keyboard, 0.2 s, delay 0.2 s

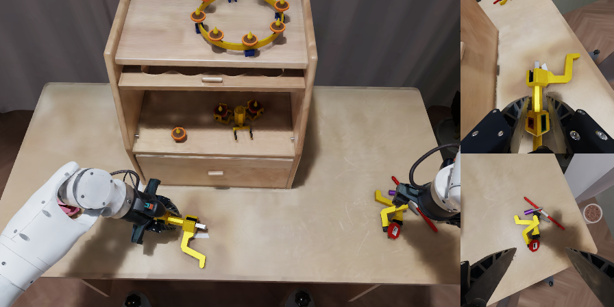R 417 749 298, 9 98 19, 91 0 -41, 88. L -142 827 314, 57 82 4, -23 20 -95, 32. Camera 861, 0 85 52, 100 0 0

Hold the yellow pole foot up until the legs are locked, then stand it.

L> d4 f5 x1
